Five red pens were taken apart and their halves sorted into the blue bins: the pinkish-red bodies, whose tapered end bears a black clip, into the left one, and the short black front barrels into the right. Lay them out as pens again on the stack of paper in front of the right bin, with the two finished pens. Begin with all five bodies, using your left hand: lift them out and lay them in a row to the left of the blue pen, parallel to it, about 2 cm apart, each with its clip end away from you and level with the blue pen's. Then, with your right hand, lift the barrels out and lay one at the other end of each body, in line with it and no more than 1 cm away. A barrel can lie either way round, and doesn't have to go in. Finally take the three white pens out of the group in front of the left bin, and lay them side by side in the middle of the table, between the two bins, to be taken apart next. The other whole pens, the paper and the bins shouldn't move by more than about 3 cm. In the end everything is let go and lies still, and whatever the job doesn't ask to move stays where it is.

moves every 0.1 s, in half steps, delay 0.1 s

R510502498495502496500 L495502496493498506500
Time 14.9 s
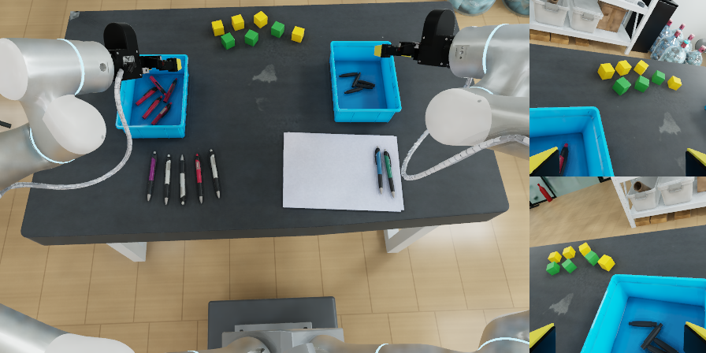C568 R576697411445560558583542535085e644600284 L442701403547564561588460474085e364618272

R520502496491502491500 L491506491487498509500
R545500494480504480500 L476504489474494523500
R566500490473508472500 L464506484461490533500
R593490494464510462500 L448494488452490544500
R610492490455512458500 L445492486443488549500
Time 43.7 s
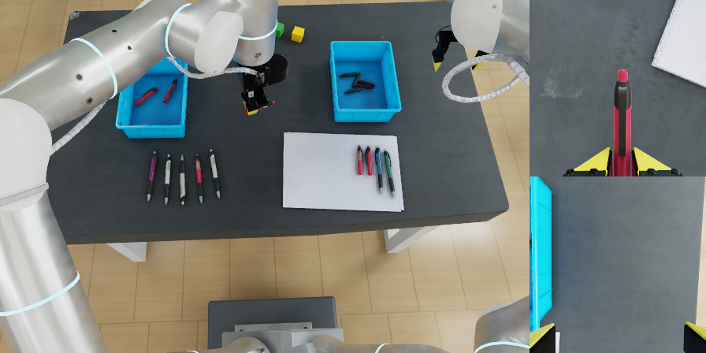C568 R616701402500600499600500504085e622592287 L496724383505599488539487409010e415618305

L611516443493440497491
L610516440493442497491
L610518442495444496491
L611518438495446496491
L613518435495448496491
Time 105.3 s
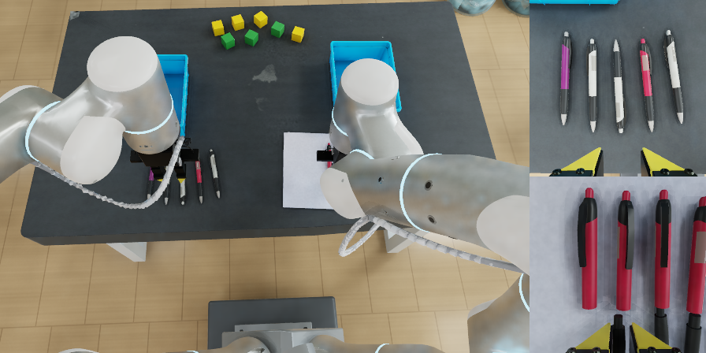C568 R550739345500600500600500498009e578584273 L452712332501600500600499504023e379594248

R503516497
R501508498
hold
hold
hold
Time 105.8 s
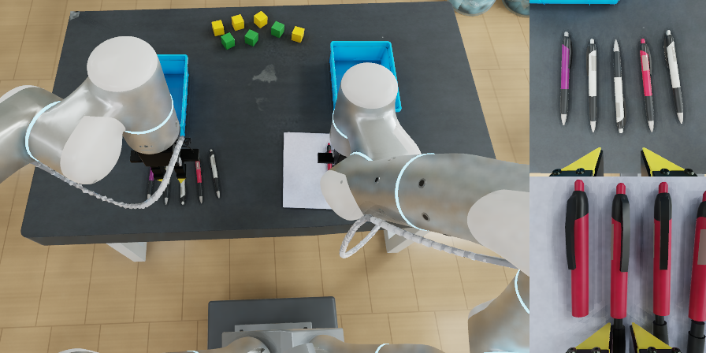C568 R551742345500600500600500498009e577585275 L452712332501600500600499504023e379594248

R498500499500500500514
R498500499500500500505
hold
hold
hold
hold
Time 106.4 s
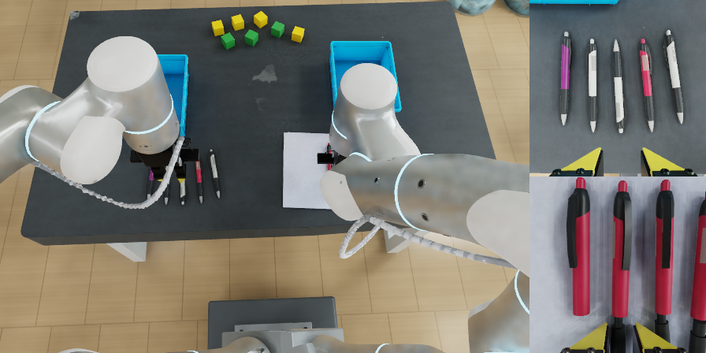C568 R551742345500600500600500498014e577585275 L452712332501600500600499504023e379594248

hold
R500496500
R500494500
R499486502
R499480502
R497458507502496501500
R497442512502492501500
R501424542501480503500
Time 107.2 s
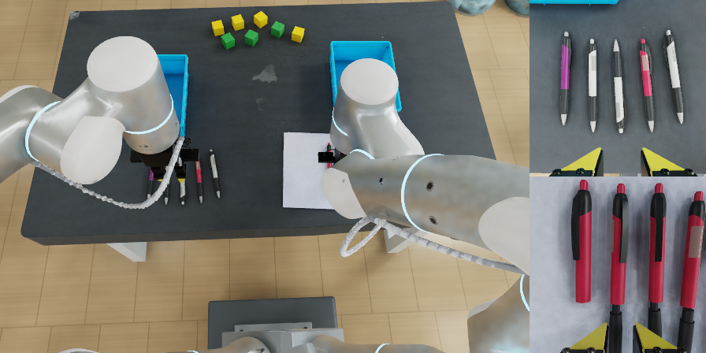C568 R551737344501600499600499500014e580583273 L452712332501600500600499504023e379594248

R508414565501470503500
R520426601505462504508
R529444621505456504508
R540470626501454503505
R541482628500450504500
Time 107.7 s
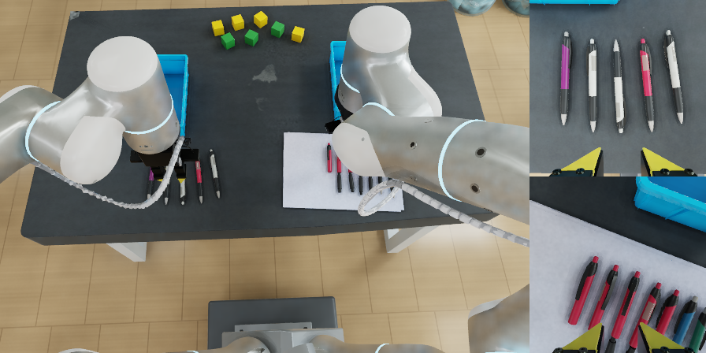C568 R557721366501600500591499541021e593584276 L452712332501600500600499504023e379594248

R540492626498448504500
R542498626499448502500
R541500628501450503500
R542502626501450503500
R543504629502454501500
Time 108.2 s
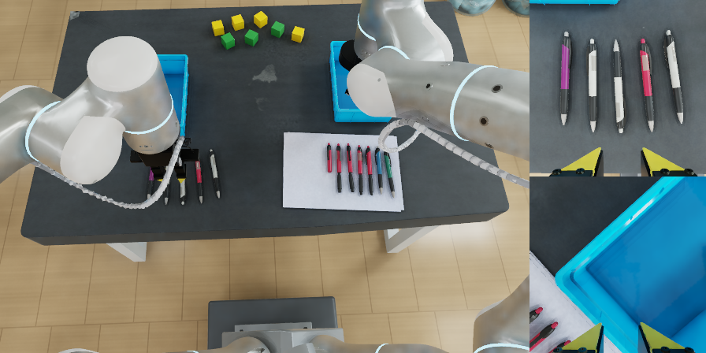C568 R567720396501600499558500581021e601594293 L452712332501600500600499504023e379594248

R544506632502456501500
R538522611502466501500
R531538593501478503500
R518542552500486500500
R510538526500494500500
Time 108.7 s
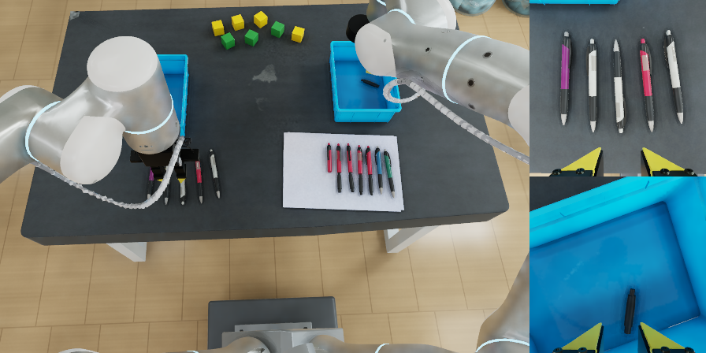C568 R575725419500600500533500594021e603606307 L452712332501600500600499504023e379594248

R500520509
R500508504
hold
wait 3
R506508501
R513518501500504500500
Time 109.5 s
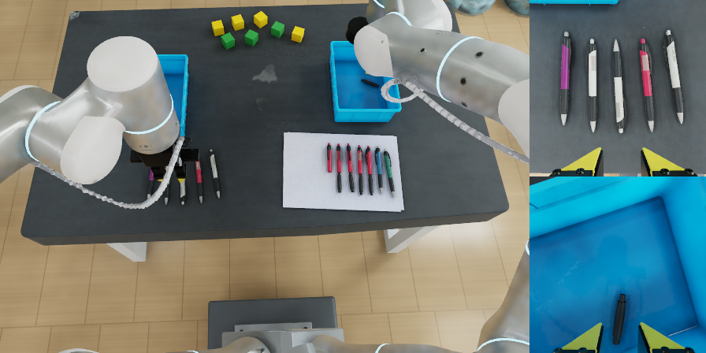C568 R575728421500600500531500595021e603610310 L452712332501600500600499504023e379594248

R519542497500514500500
R523560497498522499500
R519564491496516498500
R511554494498508499500
R504536495
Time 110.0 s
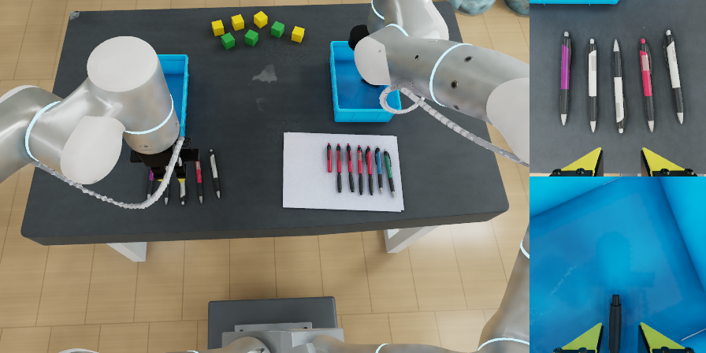C568 R578737421500600500541500591021e602612312 L452712332501600500600499504023e379594248

R504528495
R503520497
R503514497
R503508497498502499478
R503504499498502499478
